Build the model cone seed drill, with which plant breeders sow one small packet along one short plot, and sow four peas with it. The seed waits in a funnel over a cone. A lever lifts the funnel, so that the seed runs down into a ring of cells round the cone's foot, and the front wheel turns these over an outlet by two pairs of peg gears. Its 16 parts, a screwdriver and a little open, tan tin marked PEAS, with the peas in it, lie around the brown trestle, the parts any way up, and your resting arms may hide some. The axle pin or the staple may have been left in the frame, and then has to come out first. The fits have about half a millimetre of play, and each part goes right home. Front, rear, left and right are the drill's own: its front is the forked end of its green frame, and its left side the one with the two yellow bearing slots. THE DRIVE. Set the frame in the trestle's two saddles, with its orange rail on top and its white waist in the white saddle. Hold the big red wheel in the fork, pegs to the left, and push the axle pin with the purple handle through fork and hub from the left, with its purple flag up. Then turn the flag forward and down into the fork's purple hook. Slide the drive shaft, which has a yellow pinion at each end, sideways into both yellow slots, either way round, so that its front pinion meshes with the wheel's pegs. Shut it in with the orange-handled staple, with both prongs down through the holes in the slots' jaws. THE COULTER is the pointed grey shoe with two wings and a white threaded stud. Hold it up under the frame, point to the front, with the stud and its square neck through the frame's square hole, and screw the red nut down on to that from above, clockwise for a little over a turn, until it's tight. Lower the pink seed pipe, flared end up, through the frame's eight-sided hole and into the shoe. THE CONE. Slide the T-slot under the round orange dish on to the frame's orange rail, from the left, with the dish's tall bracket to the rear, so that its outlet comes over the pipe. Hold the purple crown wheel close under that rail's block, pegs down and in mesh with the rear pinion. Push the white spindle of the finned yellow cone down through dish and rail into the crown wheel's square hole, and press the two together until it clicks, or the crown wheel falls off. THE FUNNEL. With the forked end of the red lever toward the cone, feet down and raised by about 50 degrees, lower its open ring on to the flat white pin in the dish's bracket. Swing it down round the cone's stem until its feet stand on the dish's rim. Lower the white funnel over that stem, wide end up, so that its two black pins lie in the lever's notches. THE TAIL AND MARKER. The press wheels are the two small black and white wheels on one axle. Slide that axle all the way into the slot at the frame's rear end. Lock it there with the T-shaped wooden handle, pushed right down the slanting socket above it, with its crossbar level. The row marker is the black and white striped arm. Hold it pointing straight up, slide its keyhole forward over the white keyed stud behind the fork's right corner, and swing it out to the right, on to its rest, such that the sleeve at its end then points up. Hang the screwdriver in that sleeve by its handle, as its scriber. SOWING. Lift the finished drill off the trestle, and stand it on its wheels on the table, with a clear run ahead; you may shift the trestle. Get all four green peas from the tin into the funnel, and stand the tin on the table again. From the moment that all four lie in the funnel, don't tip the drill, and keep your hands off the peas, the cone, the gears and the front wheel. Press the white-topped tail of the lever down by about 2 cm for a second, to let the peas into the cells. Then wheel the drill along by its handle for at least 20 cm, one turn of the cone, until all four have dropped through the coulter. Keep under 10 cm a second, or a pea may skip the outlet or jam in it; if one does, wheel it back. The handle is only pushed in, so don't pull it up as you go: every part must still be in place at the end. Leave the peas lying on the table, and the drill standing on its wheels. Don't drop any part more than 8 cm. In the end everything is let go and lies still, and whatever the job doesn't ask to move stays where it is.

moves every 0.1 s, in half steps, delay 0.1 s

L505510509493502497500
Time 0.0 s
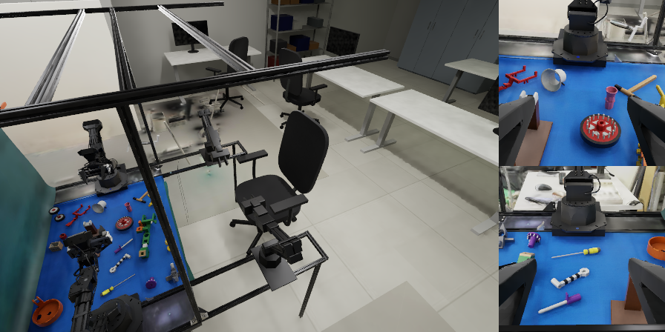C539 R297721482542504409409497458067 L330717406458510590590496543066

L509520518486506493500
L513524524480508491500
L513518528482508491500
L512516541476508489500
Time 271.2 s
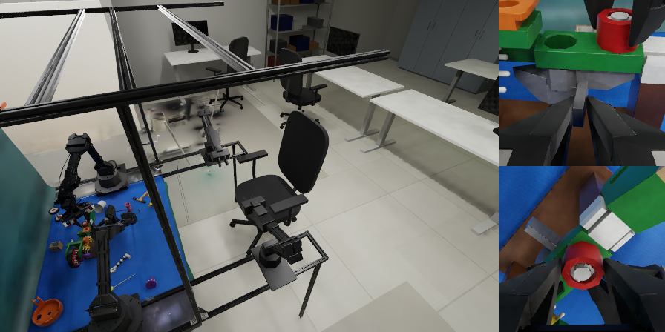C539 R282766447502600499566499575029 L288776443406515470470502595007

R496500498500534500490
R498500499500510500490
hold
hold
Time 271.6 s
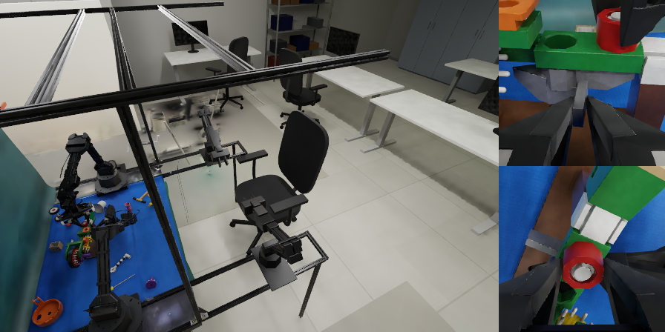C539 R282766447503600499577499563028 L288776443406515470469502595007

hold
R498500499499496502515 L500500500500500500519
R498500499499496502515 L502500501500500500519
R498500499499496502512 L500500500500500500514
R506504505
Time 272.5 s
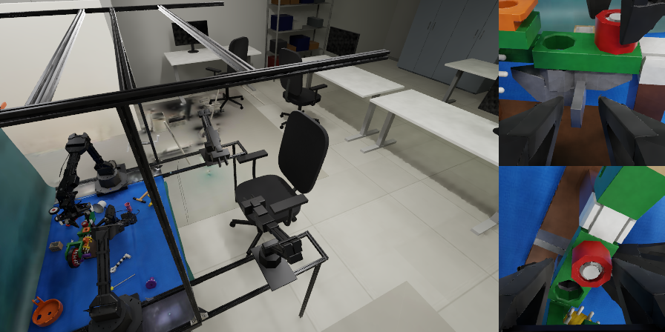C539 R280766446502600497577500563041 L288776444406515470470501595024

R505482513507500499500 L526494506
R506476511507502499500 L536492508497500501500
R506472501501502498500 L534494512
R506472492 L527494513
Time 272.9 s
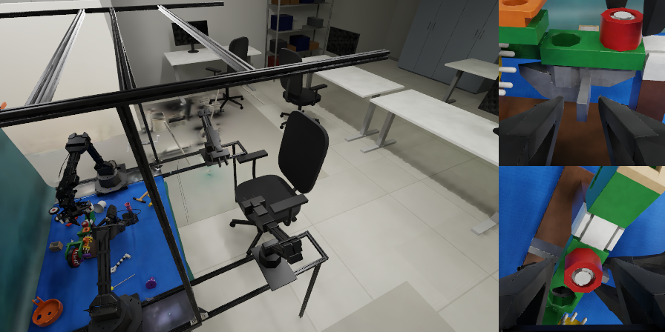C539 R280764449501600502577497563041 L292775444406514469469502595024

R507474490 L521494512
R505476489495502497500 L517496510501500498500
R505474489494502499500 L517498510
R506474487494502499500 L517498510
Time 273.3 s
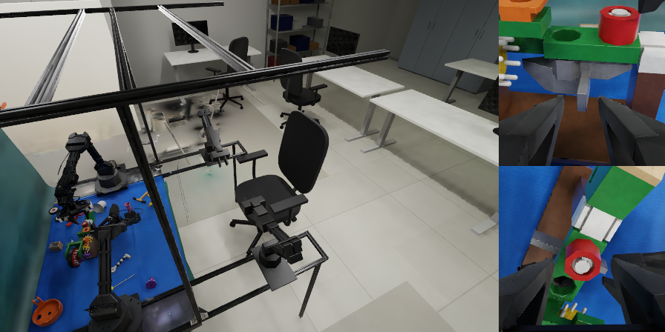C539 R280761448502600501577498563041 L293775444406514469469501595024

R505480489 L515498509
R506486492 L514498509
R505490494 L510498507
R505490494 L508500506
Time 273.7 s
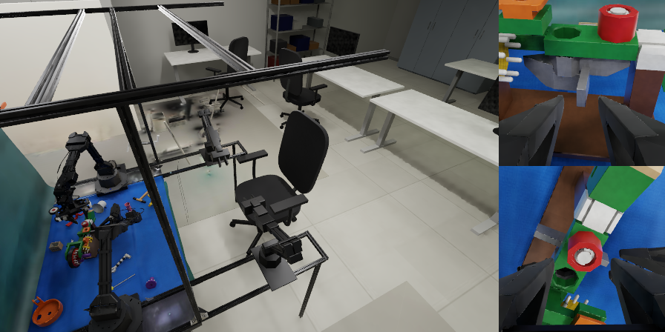C539 R280760448502600500577498563041 L295774445406514469469501595024

R505490494 L508500506
R505490494 L508500506
R506494496 L506500505
R504498497 L505500504
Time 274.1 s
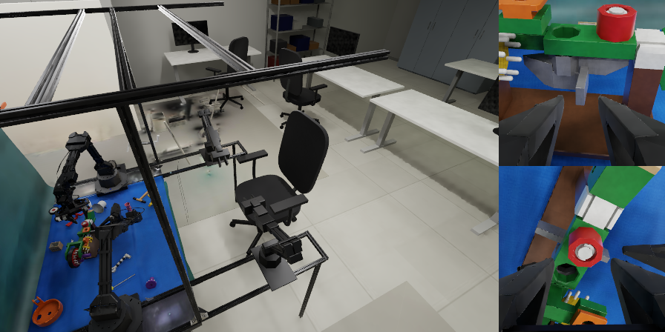C539 R281759447502600499578499563041 L296774445406515469469501595024

R504498497
hold
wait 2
L506496492510496494500
L509490485518490484500
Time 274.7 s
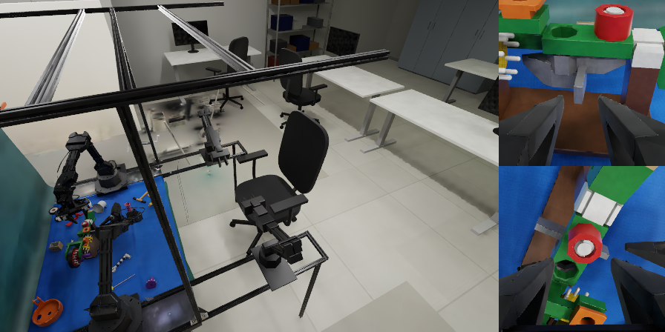C539 R281758447502600499578499563041 L296775445406516469468501595024

L517484473527484480500
L522476464531482477500
L526482459532478475500
L529488456531478472500
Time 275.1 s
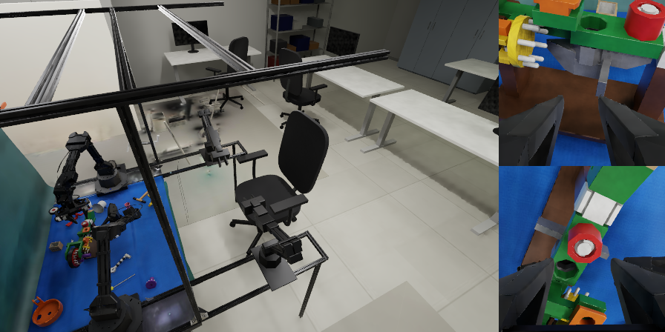C539 R281758447502600499578499563041 L300773441413534463458491590024

L533494454529476472500
L536498451527474471500
L538504447524472472500
L541508446524470472500
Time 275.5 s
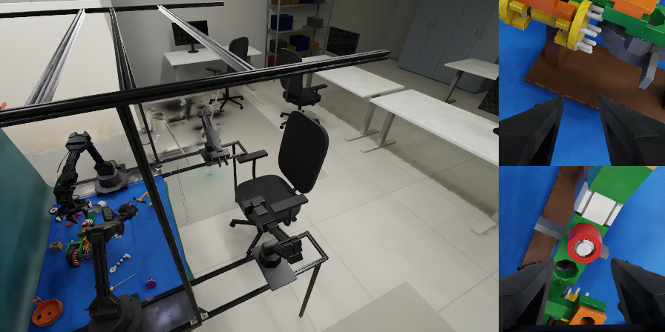C539 R281758447502600499578499563041 L307774435425552459446486583024

L545510446523470471500
L550512446522470473500
L556510447522470473500
L560508449520468472500
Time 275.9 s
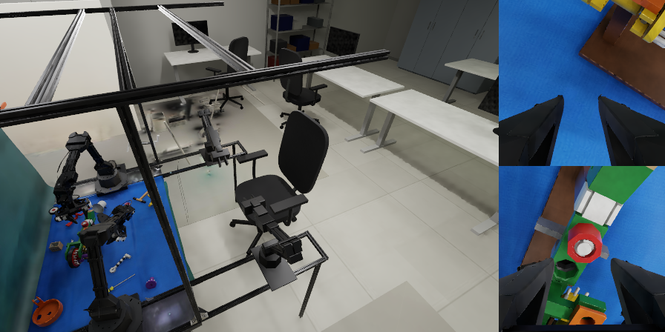C539 R281758447502600499578499563041 L316776427442569456430487570024

L565508451520468472500
L563508455517468473500
L543506465511478481500
L538506471511480485500
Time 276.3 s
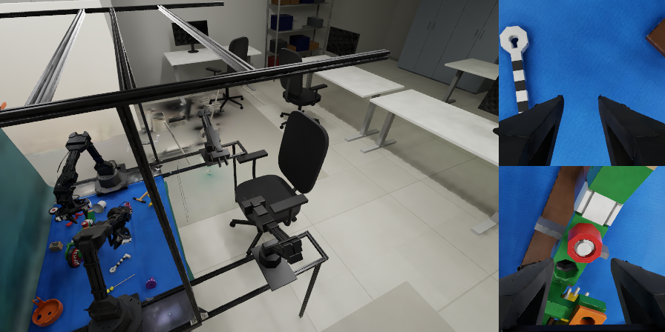C539 R281758447502600499578499563041 L327777420462582456418492556024

L536506475511480485500
L535506477511482485500
L531506477508484488500
L520504481506488492500
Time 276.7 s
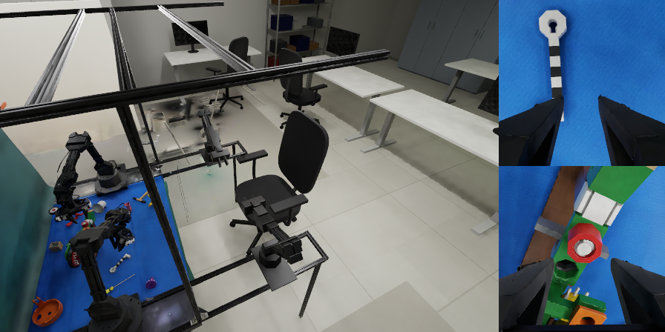C539 R281758447502600499578499563041 L334778417474588459412496548024

L509508480503490495500
L503510479500492496500
L502512477499492497500
L500514476496494498500
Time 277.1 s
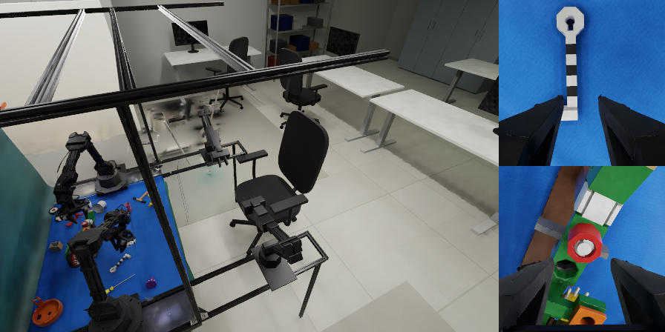C539 R281758447502600499578499563041 L336779415477589460411498545024

L502514477498494499500
L502512477499494497500
L500510482499494497500
L499506488
